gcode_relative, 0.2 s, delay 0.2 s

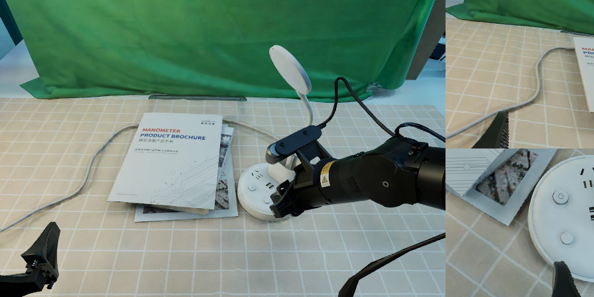R 293 -89 102, 42 31 -85, 60 -80 0, 32. L 180 312 142, 97 8 -24, 11 -99 11, 100. Camera 7 32 514, 69 -2 -72, 1 -100 3

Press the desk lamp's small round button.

T1 G91 G1 X-1.0 Y-0.2 Z0.5 A0.1 B-0.3 C0.1 S99.7
